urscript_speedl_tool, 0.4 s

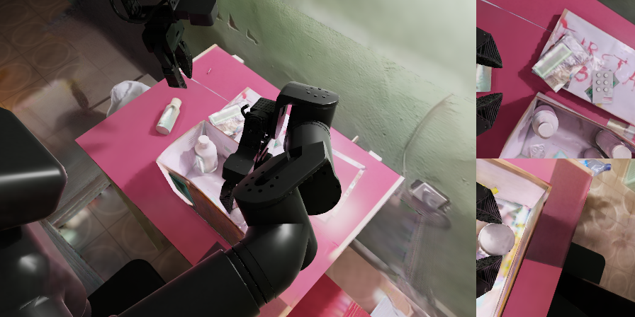R -6 787 315, -18 88 -43, -92 0 40, 38. L -133 660 601, 19 98 -5, -24 0 -97, 32. Camera 876, -1 86 51, 100 1 0

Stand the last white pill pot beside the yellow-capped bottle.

speedl(in_tool([0.000, 0.000, 0.000, 0.00, 0.00, 0.00]), a=5) # right
rq_move(111) # right
speedl(in_tool([0.000, 0.000, 0.000, 0.00, 0.00, 0.00]), a=5) # left
rq_move(96) # left
